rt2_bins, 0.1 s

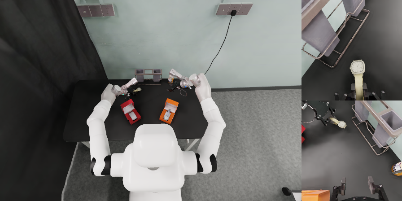R 618 -165 166, 31 59 -75, 89 -46 0, 48. L 666 136 44, 46 -51 -73, -82 -55 -14, 15. Camera -111 23 1227, 50 -2 -87, -3 -100 1

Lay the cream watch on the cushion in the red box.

0 128 128 128 128 128 128 75 130 120 140 127 129 125 255
